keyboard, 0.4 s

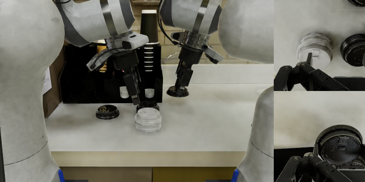R 153 278 787, -25 97 4, -9 2 -100, 75. L -2 269 678, 25 97 2, 0 -2 100, 87. Camera 352, 0 34 94, 100 1 0

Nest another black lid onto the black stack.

R> a44 r3 s15 x39 L> a37 w25 q5
